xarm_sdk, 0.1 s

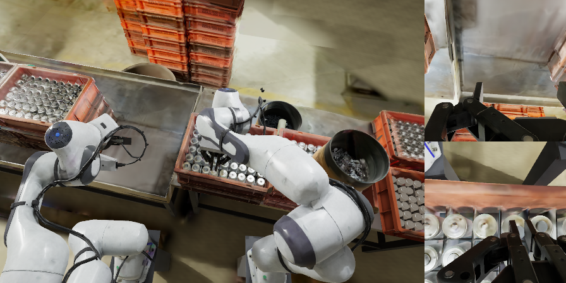R 299 -36 290, -47 8 -88, 13 99 2, 14. L 347 352 388, 46 -1 -89, 1 100 -1, 88. Camera -84 -37 1192, 49 1 -87, 6 -100 1
right.set_servo_cartesian([299.1, -36.4, 289.8, 178.5, -28.2, 173.3])
right.set_gripper_position(131)
left.set_servo_cartesian([347.4, 352.3, 388.1, -179.7, 27.2, 179.3])
left.set_gripper_position(850)

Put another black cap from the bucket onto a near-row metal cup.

right.set_servo_cartesian([292.5, -37.7, 293.8, 179.6, -27.2, 170.7])
right.set_gripper_position(0)
